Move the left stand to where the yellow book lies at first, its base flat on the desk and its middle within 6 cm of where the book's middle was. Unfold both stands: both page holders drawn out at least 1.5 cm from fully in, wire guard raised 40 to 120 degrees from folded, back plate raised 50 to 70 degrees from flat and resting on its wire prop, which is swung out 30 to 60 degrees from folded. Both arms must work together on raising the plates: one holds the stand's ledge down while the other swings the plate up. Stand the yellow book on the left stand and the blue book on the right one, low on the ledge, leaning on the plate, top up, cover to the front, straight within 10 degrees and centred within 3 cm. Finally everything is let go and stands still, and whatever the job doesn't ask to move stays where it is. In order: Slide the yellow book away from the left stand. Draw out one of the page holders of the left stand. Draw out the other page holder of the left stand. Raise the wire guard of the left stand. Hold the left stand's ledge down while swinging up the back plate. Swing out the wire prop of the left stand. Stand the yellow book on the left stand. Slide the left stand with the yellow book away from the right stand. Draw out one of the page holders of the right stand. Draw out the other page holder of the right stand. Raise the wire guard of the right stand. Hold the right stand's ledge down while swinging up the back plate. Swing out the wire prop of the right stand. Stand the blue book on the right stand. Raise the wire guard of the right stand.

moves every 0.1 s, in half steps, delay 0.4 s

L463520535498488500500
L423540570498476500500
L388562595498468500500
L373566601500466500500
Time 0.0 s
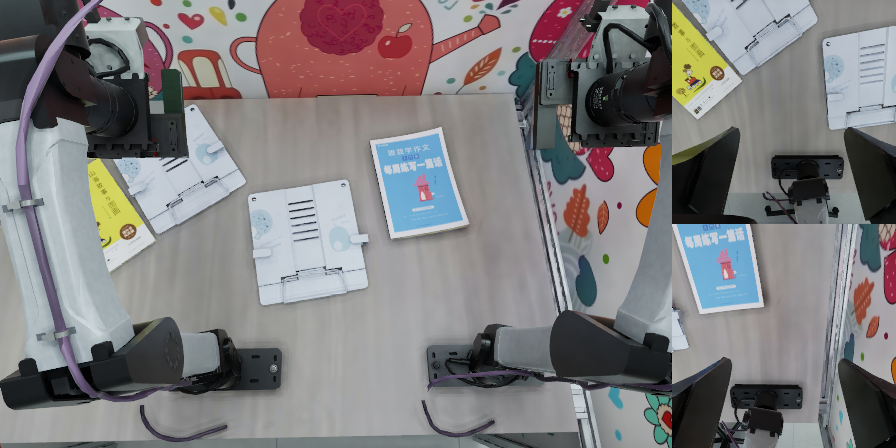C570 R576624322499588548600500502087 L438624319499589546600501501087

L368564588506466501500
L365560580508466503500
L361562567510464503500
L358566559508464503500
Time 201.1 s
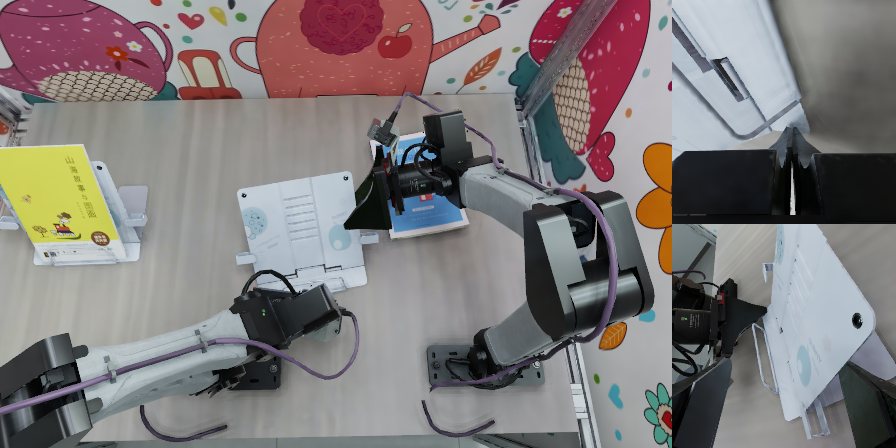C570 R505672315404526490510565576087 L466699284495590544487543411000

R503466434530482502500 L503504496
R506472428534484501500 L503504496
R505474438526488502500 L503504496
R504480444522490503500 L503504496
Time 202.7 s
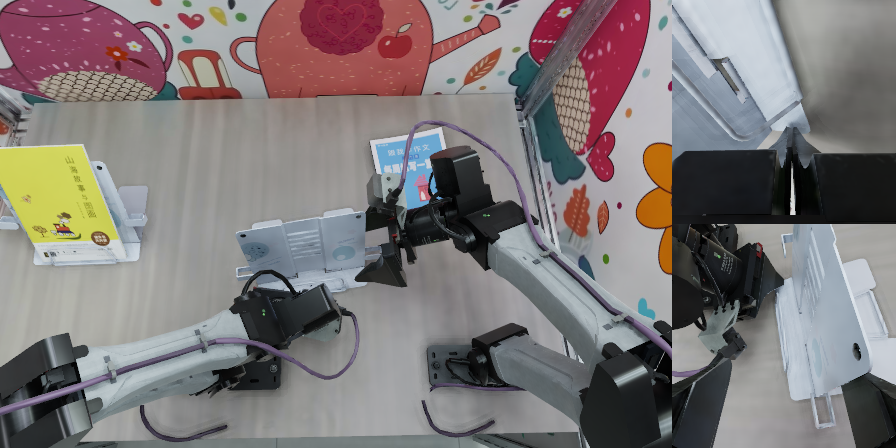C570 R507666294406534490498523597087 L466699284495590544487543411000

R499488490503496505500 L503504496
R499488490 L503504496
R499492492 L503504496
R499494492 L503504496
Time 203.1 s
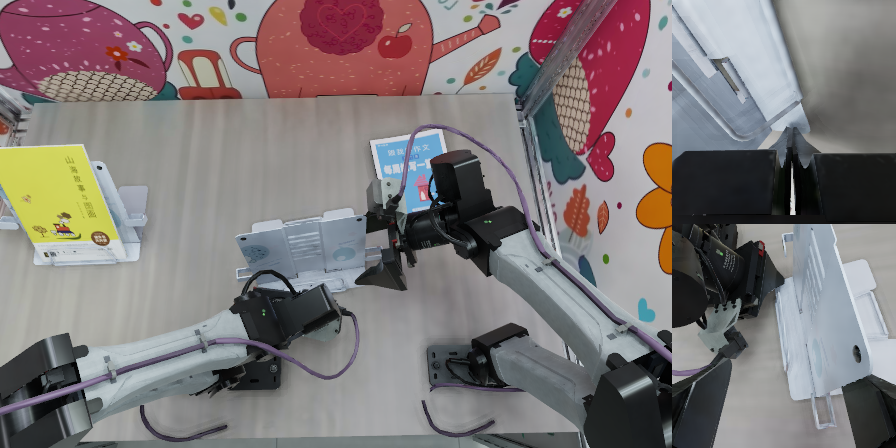C570 R507666293407534491498521598087 L466699284495590544487543411000

R499498492 L503504496
R499498492 L503504496
R499498494 L503504496
R501498494 L503502496
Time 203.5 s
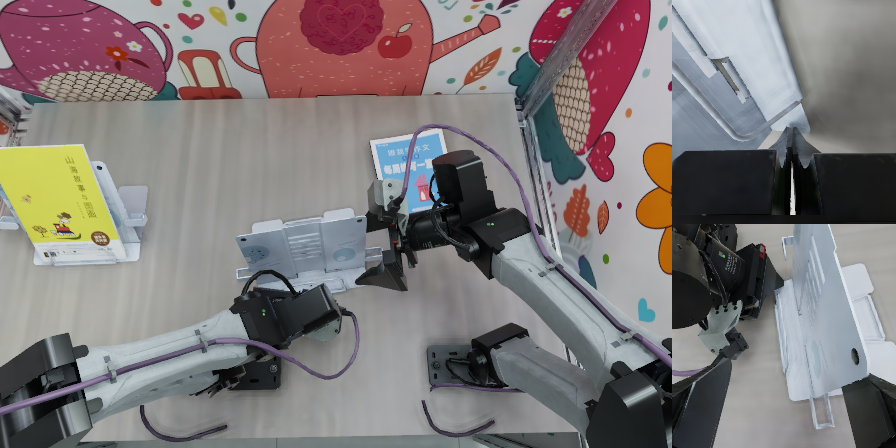C570 R507664293406534491498519598087 L466699284495590544487543411000

R501498494 L503504496
R501500496 L503504496
L503504496
L503504496
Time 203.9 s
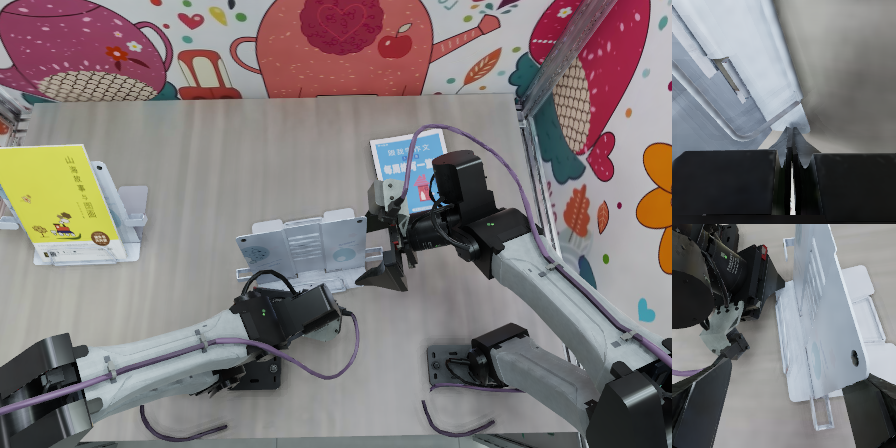C570 R507664293406533490497519598087 L466699284495590544487543411000

L503504496
R505504509506498501460 L503504496
R506504515510496501460 L503504496
R509506520514494504460 L503504496
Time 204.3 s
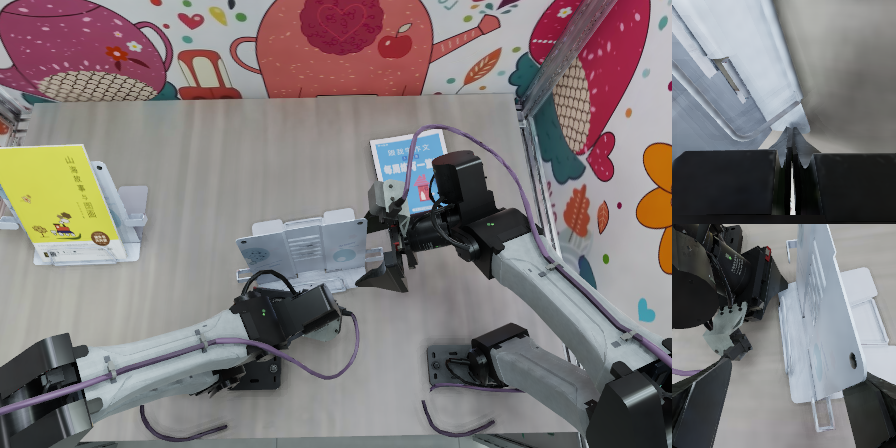C570 R507664292406532489496519598087 L466699284495590544487543411000

R505504521510496503460 L503504496
R506502529512496504460 L501504496
R506498529514496504478 L503504496
R507502519506494503494 L501504494
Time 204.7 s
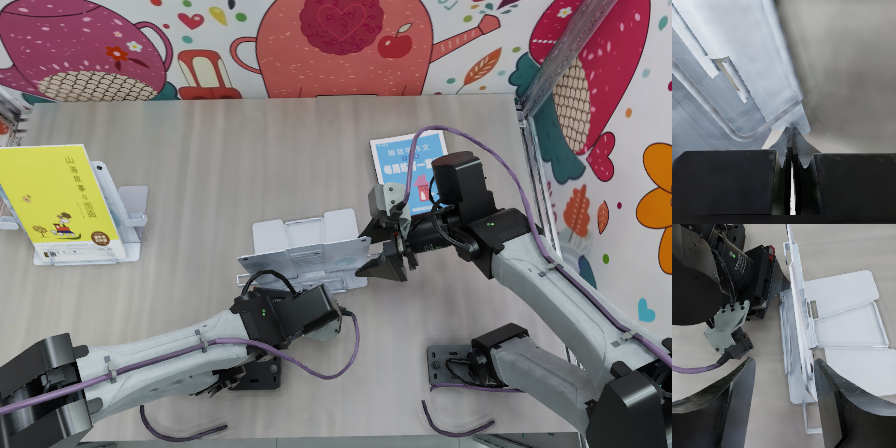C570 R507665291406531487492517598042 L466699284495590544487543411000

R508502515506494503500 L499504494
R506502513504496503500 L499504494
R506502513 L497504493
R504502513 L497504492
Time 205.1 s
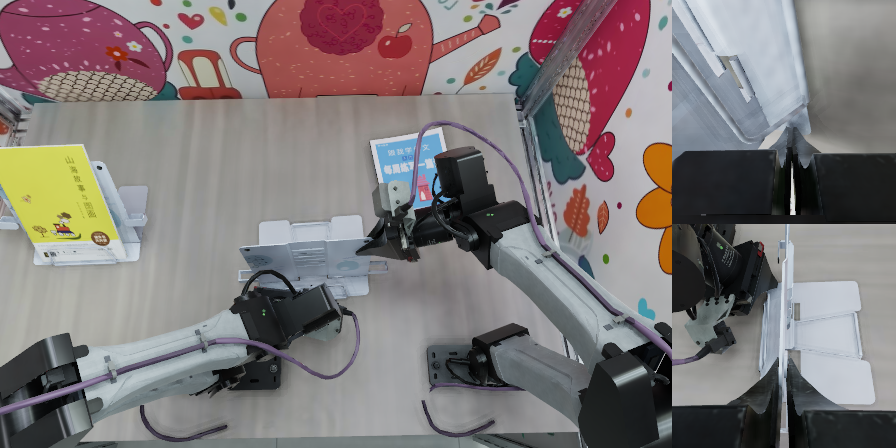C570 R508665295406531488490508599003 L466699284496590544487544411000

R504502513 L497504492
R504502513 L495504491494500501500
R504502513 L495504491494500501500
R504502513 L495504491494500501500
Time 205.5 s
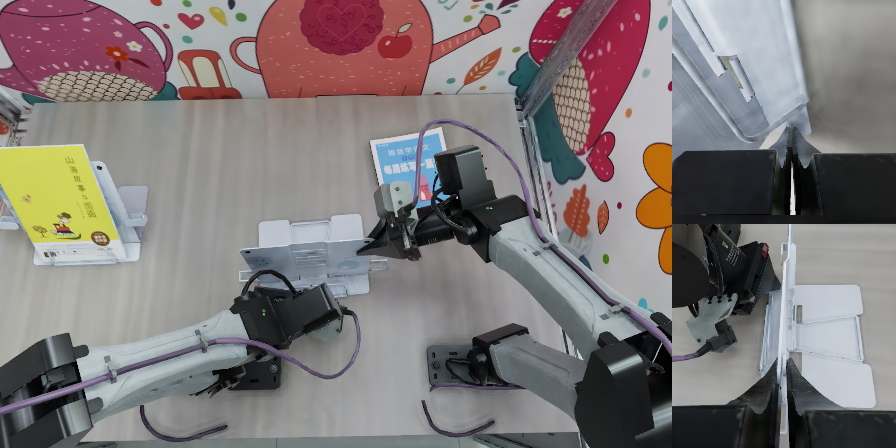C570 R508665295405529486487506599004 L467699284496589545487544411000

R503502510 L495504491493500503500
R503502508 L493504491493500503500
R501502508 L493504491493500503500
R501502506 L493504491493500503500
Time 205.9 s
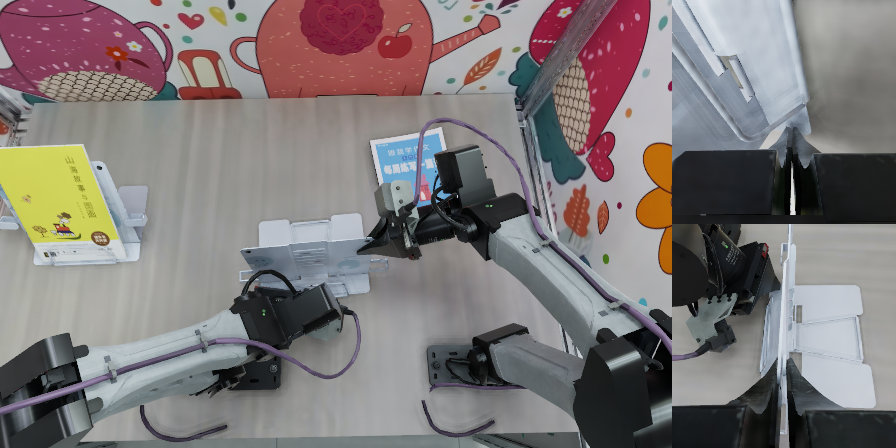C570 R508665296405529485487507599004 L467699285497589545487544411000

R501502506 L493504491493500503500
R501502506 L493504491493500503500
R501502506 L493504491493502503500
R501502506 L493504489493502503500
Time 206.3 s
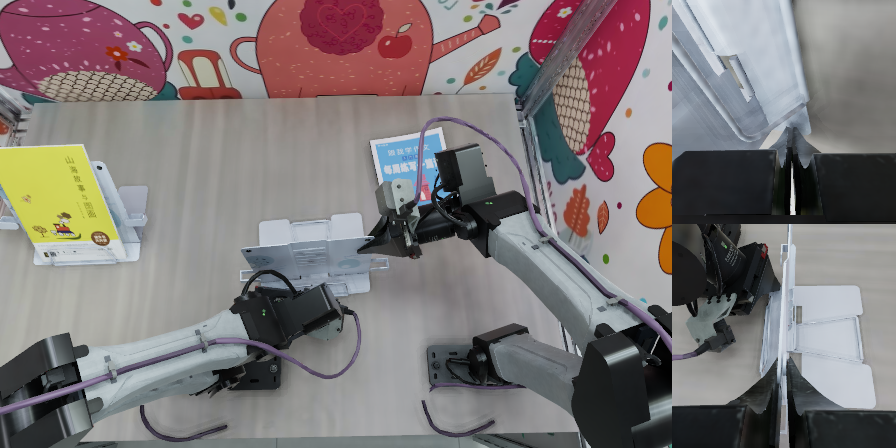C570 R508665296405529486487507599003 L467699285497589545488544411000

R501502506 L493504489493502503500
R501502504 L493504491493502503500
R501502504 L493504491493500503500
R501502504 L493504491493500503500
R501502504 L493504491493502503500
R501502504 L493504491493502503500
L493504489493502503500
L493504489493502503500
L491504489493502503500
L491504491493500503500
L488476486493500505500
L486448484493500505500
L489410480486500502500
R499502496 L492374485486500498500
R499502496 L484354488483494494500
R499502496 L464354483480490497500
R499502496 L442362484478478495500
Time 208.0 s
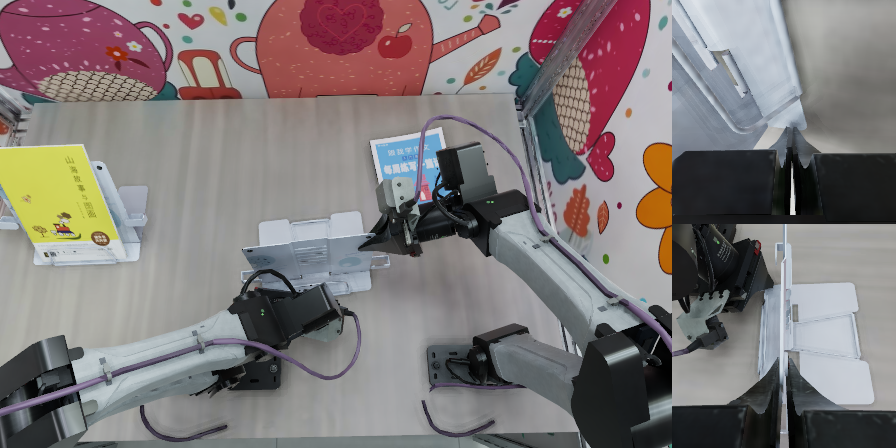C570 R509665297405530487488506599003 L468696283499591541488541410000

R499502496 L434366485477468491500
R499502496 L431388488480454487500
R499502496 L437408487482448485500
R499502496 L443434488482442485500
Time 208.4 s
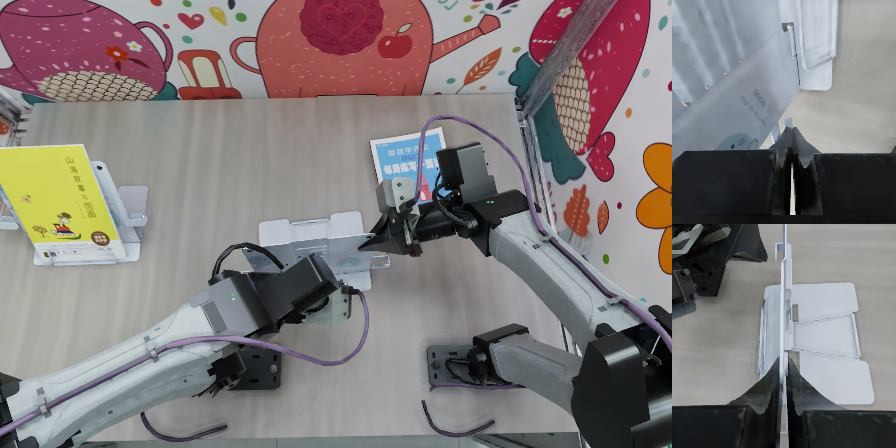C570 R509665297405530487488506599003 L470674285507593537502537407000

L445444492484434484500
L454454499486426482500
L459458504489422478500
L470470512489418480500
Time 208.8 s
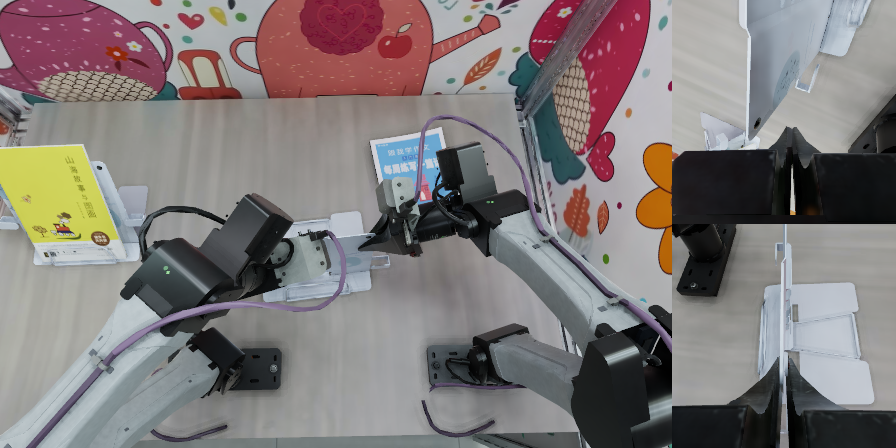C570 R509665297405530487488506599003 L462658287508594534536530412000

L477480517486416482500
L486494524484416484500
L489500533484412486500
L498508542486408486500
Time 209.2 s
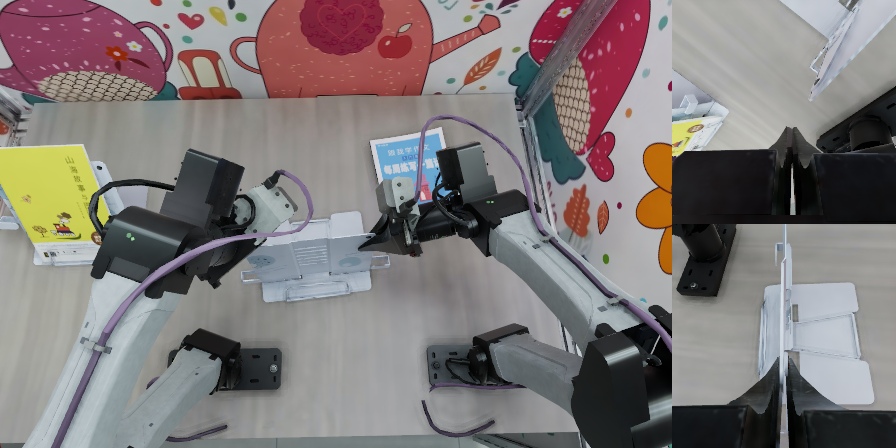C570 R509665297405530487488506599003 L455654291504595531572519434000

L507512553490406486500
L523524554489424492500
L538532548487440494500
L558544545484458496500
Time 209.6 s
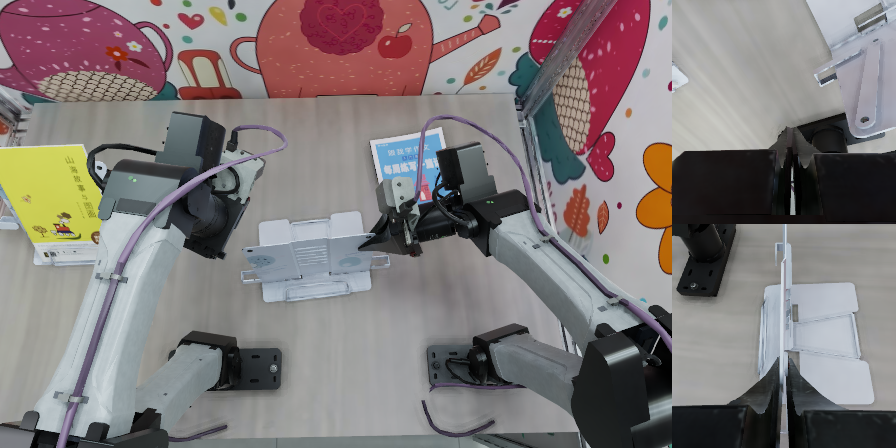C570 R508665297405530487488506599003 L453658296500598518595506468000

L574554545482470497500
L581556540484478498500
L582554538486482498500
L581544530494486499500
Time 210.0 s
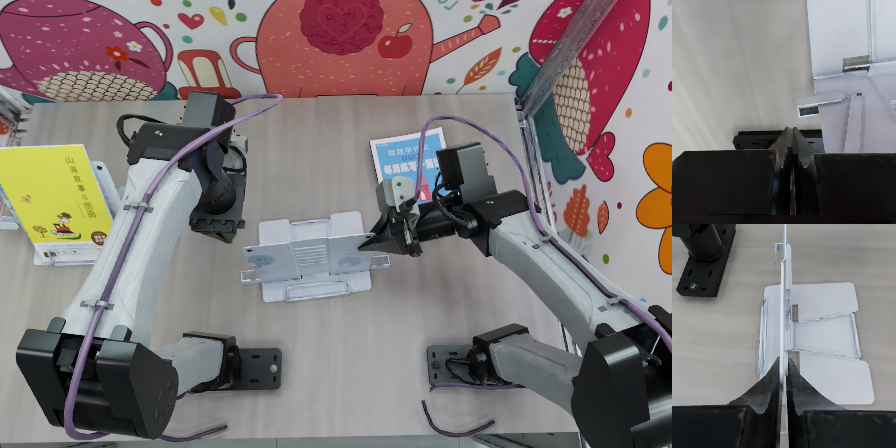C570 R508665297405530487488507599003 L458668303499600506600501501000

L581540524498490500500
L575532515500492498500
L565528511500494500500
L548524505500494500500
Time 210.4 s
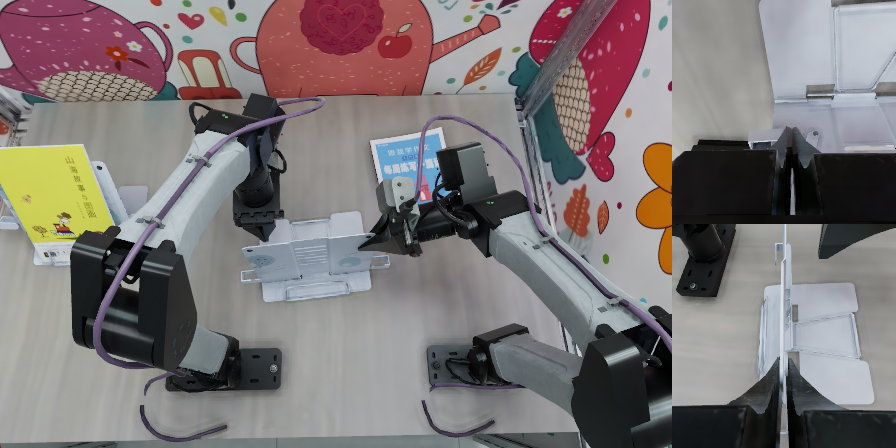C570 R508665297405529487488506599003 L471681307499600494600501508000

L537522497
L527516492
L520518485
L508512485495498505500
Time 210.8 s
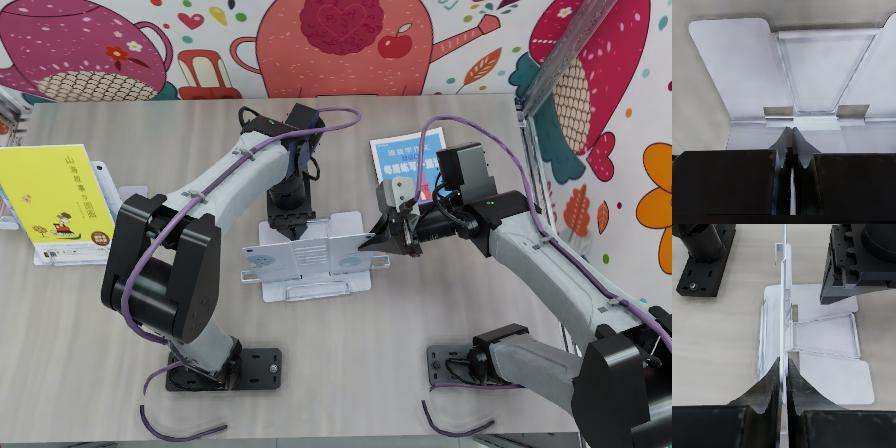C570 R508665297405529487488506599003 L481687308500600494600500509000

L500504488495498505500
L495498491495498505500
L493496491495500505500
L491496489495500505500
